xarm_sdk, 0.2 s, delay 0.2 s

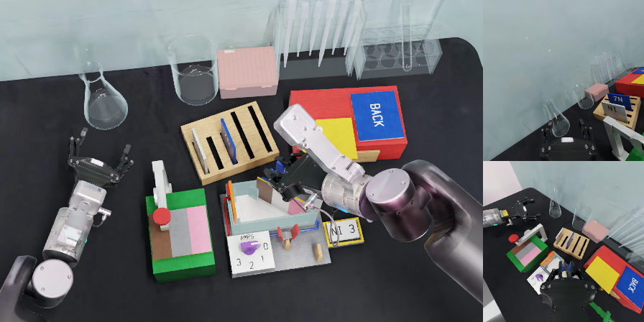R 501 -41 173, 53 54 -65, 73 -68 2, 20. L 579 251 128, 96 -26 -8, -27 -89 -36, 69. Camera 96 35 1084, 42 -2 -91, -4 -100 0
right.set_servo_cartesian([501.2, -40.8, 172.8, 177.9, -49.2, 48.7])
right.set_gripper_position(251)
left.set_servo_cartesian([579.0, 250.6, 128.2, -102.3, -68.3, -93.9])
left.set_gripper_position(850)

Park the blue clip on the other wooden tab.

right.set_servo_cartesian([425.1, -96.5, 153.2, 178.8, -49.2, 21.5])
right.set_gripper_position(0)
